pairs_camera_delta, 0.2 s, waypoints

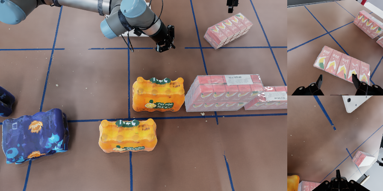R 132 -226 843, 57 25 79, 46 -89 -5, 0. L 476 -458 977, 21 72 66, -57 64 -52, 88. Camera 791, 5 -42 -90

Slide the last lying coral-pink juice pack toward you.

R: position x=+76 y=-9 z=+15 rotation rx=-11.9 ry=-6.7 rz=-21.1 grip=+1 | L: position x=+0 y=-39 z=-4 rotation rx=+7.9 ry=+14.1 rz=+18.3 grip=-1
